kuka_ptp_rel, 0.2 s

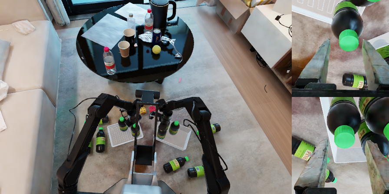R joints 35 114 -94 25 -27 -42, 367 -122 206, 0 0 -100, 90 -43 0, 48. L joints -38 118 -100 25 31 -66, 372 86 210, 2 1 -100, 66 -75 1, 47. Camera -80 -4 1309, 53 2 -85, 6 -100 2

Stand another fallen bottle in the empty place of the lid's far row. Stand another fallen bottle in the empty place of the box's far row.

R: PTP_REL {A1 -3.46, A2 -4.68, A3 11.24, A4 -8.50, A5 3.15, A6 -6.41}
R: GRIP(47.9)
L: PTP_REL {A1 5.86, A2 -7.05, A3 11.74, A4 -6.99, A5 -4.84, A6 9.86}
L: GRIP(47.9)
